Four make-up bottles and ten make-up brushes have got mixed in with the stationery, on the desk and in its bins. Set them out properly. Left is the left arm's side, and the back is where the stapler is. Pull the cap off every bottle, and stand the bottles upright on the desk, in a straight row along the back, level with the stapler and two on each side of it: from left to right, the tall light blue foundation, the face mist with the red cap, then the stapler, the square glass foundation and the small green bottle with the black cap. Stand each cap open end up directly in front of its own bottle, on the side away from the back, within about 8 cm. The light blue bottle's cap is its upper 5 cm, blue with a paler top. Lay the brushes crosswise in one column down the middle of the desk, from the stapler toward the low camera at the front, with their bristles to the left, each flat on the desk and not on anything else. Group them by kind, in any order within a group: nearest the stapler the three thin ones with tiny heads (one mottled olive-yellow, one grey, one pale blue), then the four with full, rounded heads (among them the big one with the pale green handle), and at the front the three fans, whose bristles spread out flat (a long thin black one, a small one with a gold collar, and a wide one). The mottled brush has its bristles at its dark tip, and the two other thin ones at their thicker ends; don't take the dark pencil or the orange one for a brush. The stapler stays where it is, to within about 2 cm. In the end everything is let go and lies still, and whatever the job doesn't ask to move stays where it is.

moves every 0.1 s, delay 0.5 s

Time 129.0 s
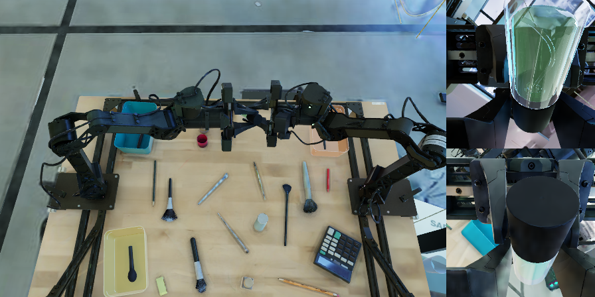C566 R523695365400504507501422563029 L531690355600503504500421561029

R498503504 L503498496
R500503503 L500497496
R501502503 L498498497
R502503503 L498497497
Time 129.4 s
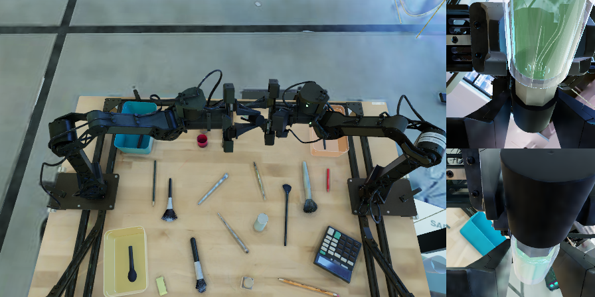C566 R521696367400504507501422563029 L532689353600503505500420561029

R502504503 L498498497
R502503502 L498498497
R502503502 L498499498
R502502501 L498499498
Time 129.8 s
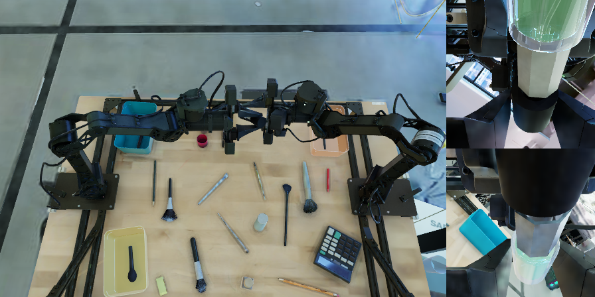C566 R521697369400504507501422563029 L533688351600503504500420561029

R502501501 L497499499
R503502502 L497498498
R503502502 L497498497
R503503502 L497498498
